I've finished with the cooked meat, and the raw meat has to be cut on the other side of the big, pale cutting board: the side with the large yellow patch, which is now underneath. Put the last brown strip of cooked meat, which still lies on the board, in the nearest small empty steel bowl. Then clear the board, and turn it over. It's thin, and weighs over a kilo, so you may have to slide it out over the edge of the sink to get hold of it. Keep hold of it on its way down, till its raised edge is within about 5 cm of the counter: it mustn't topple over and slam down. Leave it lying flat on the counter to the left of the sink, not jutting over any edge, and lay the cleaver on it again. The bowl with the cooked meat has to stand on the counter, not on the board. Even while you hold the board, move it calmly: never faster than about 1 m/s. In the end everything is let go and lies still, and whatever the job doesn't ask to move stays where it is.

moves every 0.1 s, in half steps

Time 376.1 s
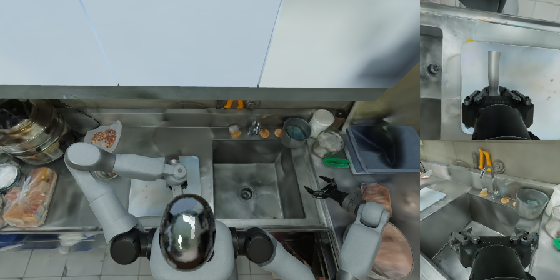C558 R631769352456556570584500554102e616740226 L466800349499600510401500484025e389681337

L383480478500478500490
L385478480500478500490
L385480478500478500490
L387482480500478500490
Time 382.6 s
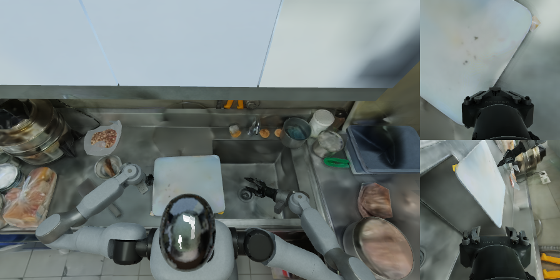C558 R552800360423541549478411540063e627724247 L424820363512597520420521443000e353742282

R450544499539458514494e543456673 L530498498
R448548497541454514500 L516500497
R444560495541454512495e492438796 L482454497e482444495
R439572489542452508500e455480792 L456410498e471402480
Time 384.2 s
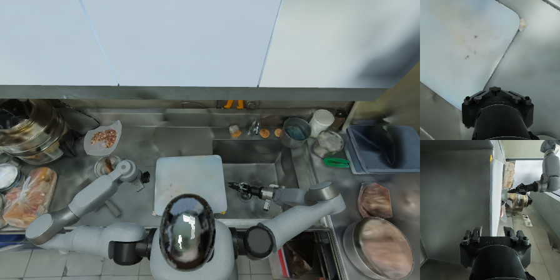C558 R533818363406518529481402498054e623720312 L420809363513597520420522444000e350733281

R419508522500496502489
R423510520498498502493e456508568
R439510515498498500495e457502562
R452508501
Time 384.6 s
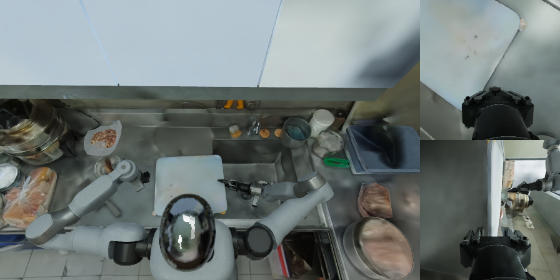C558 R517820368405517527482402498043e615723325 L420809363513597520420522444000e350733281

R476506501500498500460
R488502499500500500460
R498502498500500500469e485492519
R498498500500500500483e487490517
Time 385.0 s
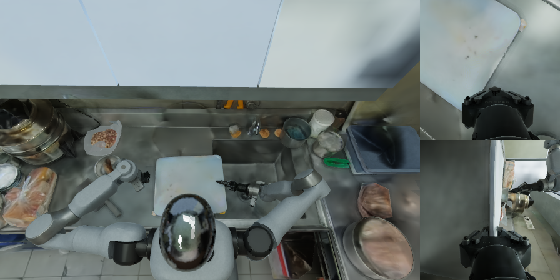C558 R515820368405517527482402498018e613723328 L420809363513597520420522444000e350733281

R500500500500500498483
R500500502500500500483
hold
hold
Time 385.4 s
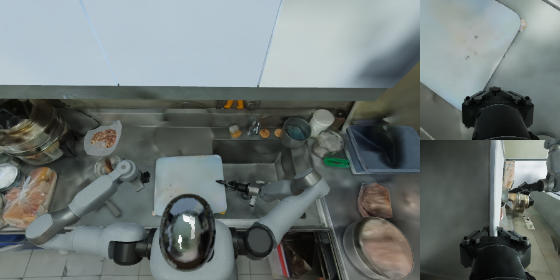C558 R515820368405517527482402498018e612723328 L420809363513597520420522444000e350733281

hold
hold
hold
hold
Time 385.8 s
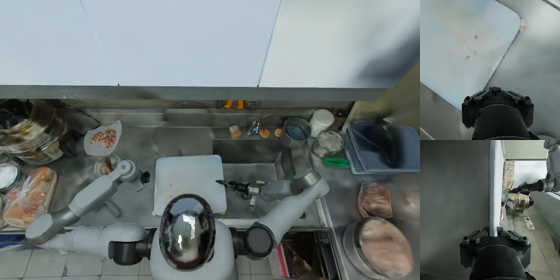C558 R515820368405517527482402498018e613720327 L420809363513597520420522444000e350730280

R500456500501500486490 L508468498508516492514
R498412500501500472490 L518438497519530483508
R492380498503500472482 L512420499523532483509
R486380495503500476481 L515424491521534483500
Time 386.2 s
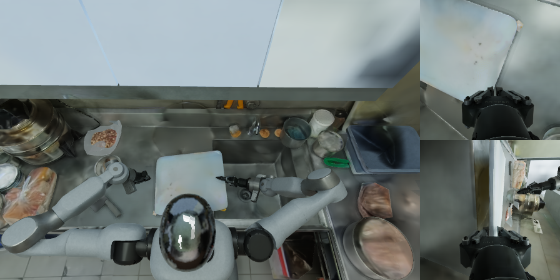C558 R515808369409532527466406497019e618704320 L424798363527592527415536461008e348710273

R478378493503500478482 L519420491521534483509
R474376495503500478490e521414403 L516416493521532483507
R472376495503498478490e513424407 L524408495523526483512e535410442
R470378494505498478490 L526402497521520485509e535424446
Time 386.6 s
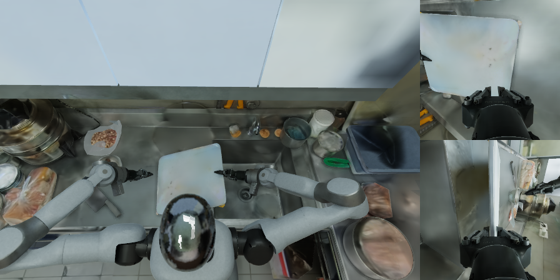C558 R512787368417548528449414497016e621686302 L430781361547582532416553488018e354686260

R468380492505498476484 L532400496517512491512
R470384490505498472486 L538396502516502493508
R470386490506496468487 L544396500514498495511
R470386490506496464488e441402445 L544398500512496497508e544442460
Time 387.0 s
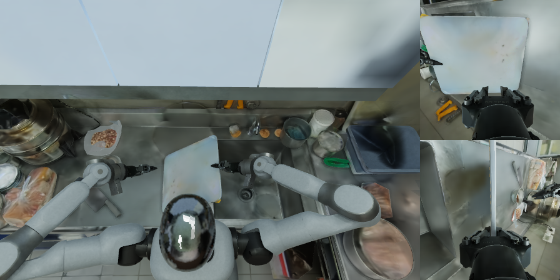C558 R506761367430565529431427497011e612663290 L439757361554574540420560496032e361676250

R476394493508496458489e427404446 L540400500512496505512e552430465
R480400495508496456490 L540402498509496511509
R489406523506498456490 L540400494507498520513
R497406552508500456491 L538400494506500530509
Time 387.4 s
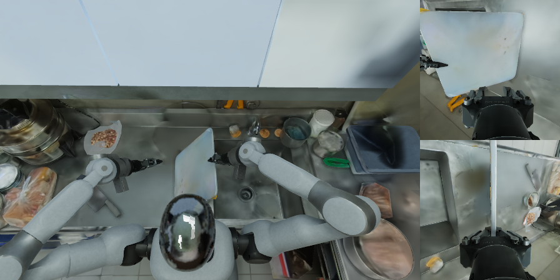C558 R504744367452583528413451495010e593644282 L447737360546577545415553496046e374660244

R501414586508504458490e397442521 L538402496506502536513
R501422602508504460491e407462549 L538402498504502540509e596424495
R492438606506504464491 L550426499502502530508e565448511
R487448601506504466491 L566446501505504516500
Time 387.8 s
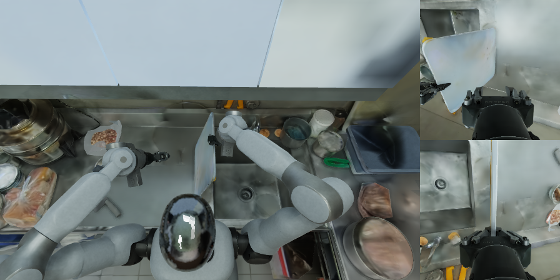C558 R506733383480593530402480497010e573636290 L457721358528584545406533498058e392646243

R486462579506502468491e438498571 L568474498502502508500
R491472560506502470491e464510566 L570484498
R484480531505500488491 L540492500e497492526
R481482515 L512496501e471506522
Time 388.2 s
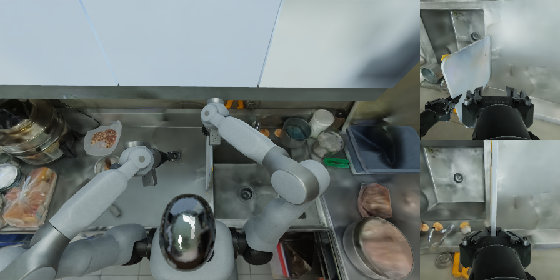C558 R505731392497595532400497498010e563635300 L467719358526585546405530498059e399641246

R491484510 L504496500
R497486510 L502496500
R497486510
R498488508
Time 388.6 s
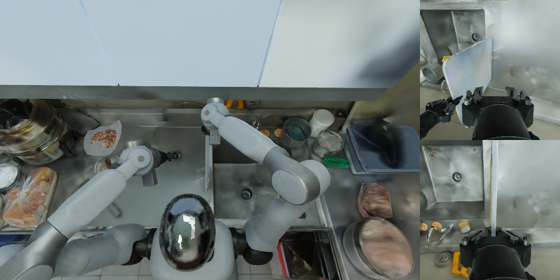C558 R505730392496594533400496498010e563636300 L468718358526585546405531498059e397641247

R496492506
R498494504
R498496502
hold
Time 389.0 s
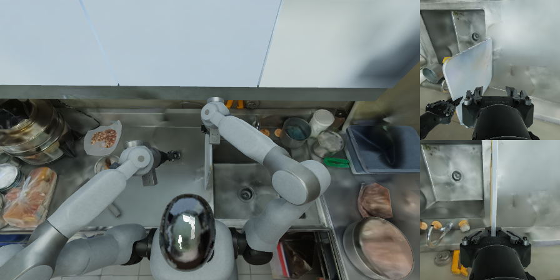C558 R505729393496594533400496498010e563636299 L468718358526585546405530498059e397641247

hold
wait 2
R500500500500500500514
hold
R502502498498500500496e533518526 Le473510515
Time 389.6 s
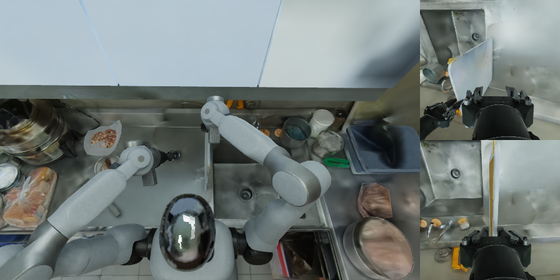C558 R504727394495593535400496498019e563636299 L468718358526585546405530498059e397641247

R504516492496500498490e544524538 Le467512520
R466516492496500500494
R428510492
R414510493e475522565
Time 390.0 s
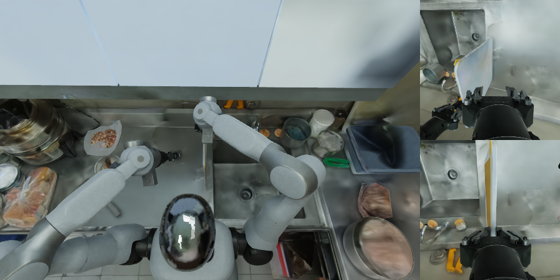C558 R496728394496594535400496499013e562637305 L468718358526585546405530499059e394642249

R418512496e486532575 Le467514522
R414516493496498502504 Le463516526
R416518494
R420522496e462534566
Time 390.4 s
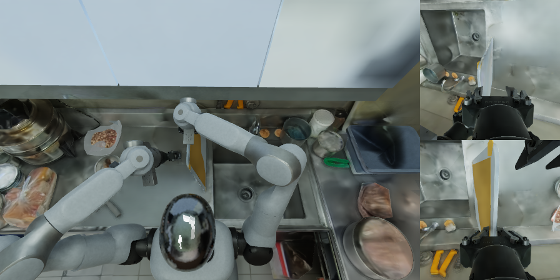C558 R478730393495594535400496498018e554641315 L468718358527585545405531498059e390644253

R422524496e466544574
R452518495 L511536521502500500487e481500551
R488508495 L524572541502500500487e491488586
R508502498 L526586531496500500486
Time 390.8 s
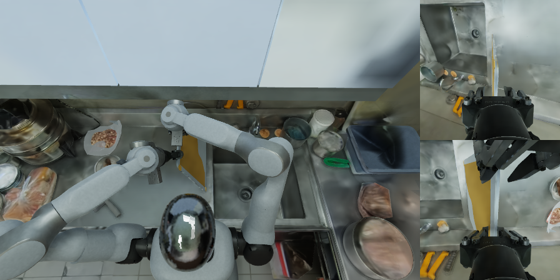C558 R469732393495594534400495497021e550645322 L471726364527584547405531498047e390642261

R510502499e522524531 L519568525498500500493
R510502499498502498509e524528533 L509536515498500500460
R506504498 L502518500498500500460
R506504498 L500502500500500500468
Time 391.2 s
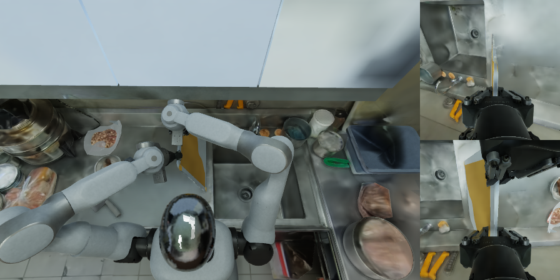C558 R470732393495594534400496497021e552647325 L472733366527584547405531498011e392640268

R506502498 L500502500500500500488
R504502498 L502500500500500500490
R504502498 L502500500500500500490
L500502500500500500490
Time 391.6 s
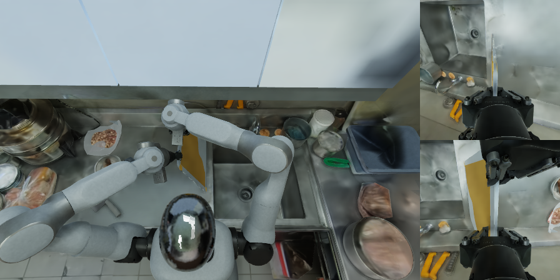C558 R470732393495594534400496498021e552648326 L473733366527584547405531498010e392640268

hold
hold
hold
hold
R500498500500500500523
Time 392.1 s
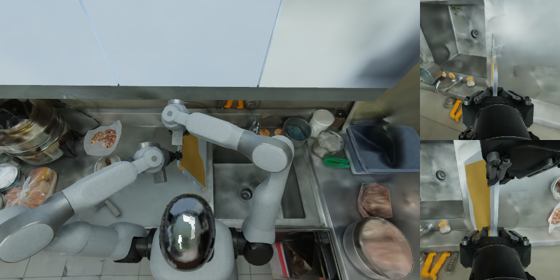C558 R470733393496594534400496498024e553648326 L473733366527584547405531498010e392640268

R500496500500500500523
R507450486500500502525
R514408471500500502513
R530390472504500506514
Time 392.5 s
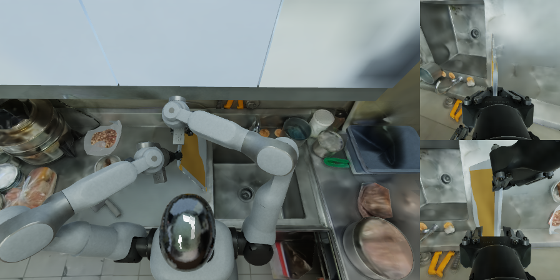C558 R473726389497595532400498498051e555646323 L473733366527584547405531498010e392640268

R545402474505500510509
R579446480503500514506 L460514498499500488490
R595482485503500518500 L422528498499500476490
R607504488501500518500 L404540497499498474490
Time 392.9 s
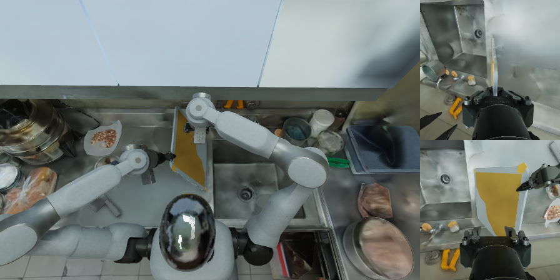C558 R490716385488594533401488499059e577647313 L463737366536581547409541499011e376653265

R607506486501500518500e625536445 L406544497499498478490e363660469
R607504486501500518500e621546440 L410550497499498482490e384674468
R609504488501500518500 L414554497499500486490
R562500493501500512500 L416560498499500490490
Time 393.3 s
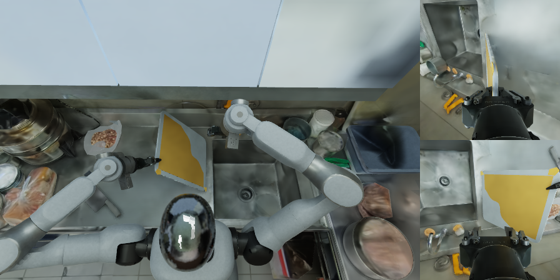C558 R510718382479592533403478498060e599656304 L446745366544576547414551499014e356682259

R516496499 L418564498499498490487
R494490500 L422572498499498490486
R496490504 L422578498496498492484
R496490504 L426582498496498492483
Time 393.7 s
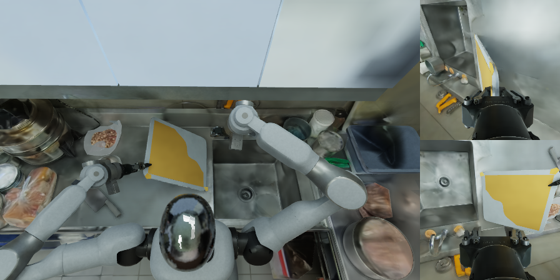C558 R513718382477592533403476499060e602658303 L430761366550573546418557500020e356688248

R496490504 L430584498499498490481e511482491
R496490502 L436586499499498488480e506480508
R498494502 L436592499497496488479
R498496502 L442596501497496484478
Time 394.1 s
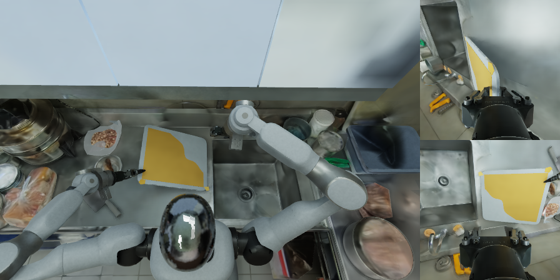C558 R512717382477591534403476498060e602657303 L419779365557568546424565500024e356687250

L448596503499498480477
L454592504499498478476e479526555
L456588504499496478476e479532561
L464580504499498478490
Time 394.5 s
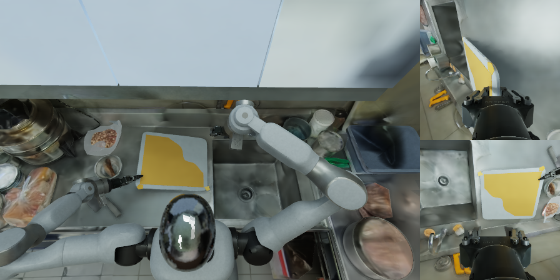C558 R512717382477591534403476498060e602657303 L413797365568557546436577500025e352694260

L468574504499498480490
L472566505499498484490
L476560505499498486490
L478552507501498488490
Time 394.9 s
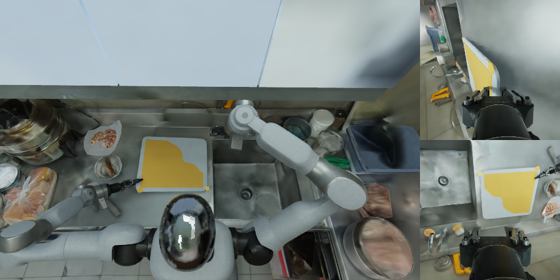C558 R512717382476591534403476498060e602657303 L410809365576547545448585499025e349705268

L480548507501498488490
L484528507
L486510507
L486500507502498502514
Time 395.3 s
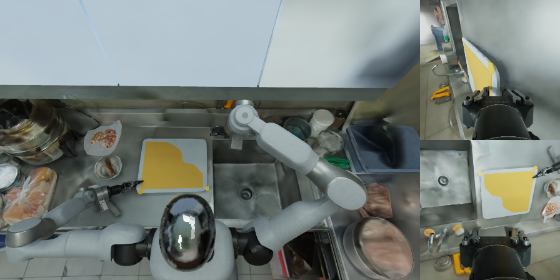C558 R512717382476591534403476498060e602657303 L410814365578544545452587499025e348710271

L484500507502498502507
L476498507502498502506
L476492505
L470492506
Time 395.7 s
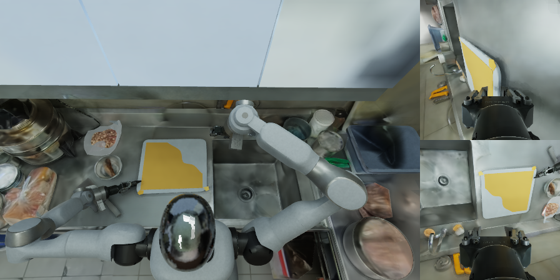C558 R512717382476591534403476498060e602657303 L405815365577545546450587499033e348710271

L466492506
L462492506
L460492506
L472500505
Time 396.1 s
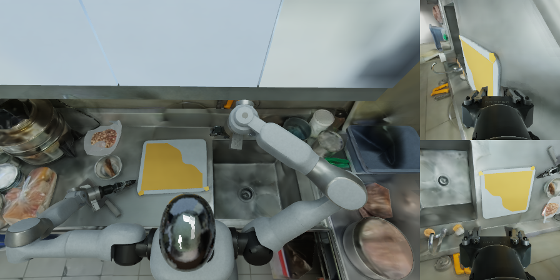C558 R512717382476591534403476498060e602657303 L399814365577544546451587499033e348710271

L488500503
hold
hold
L488458499496496500500
L476418497494494502500
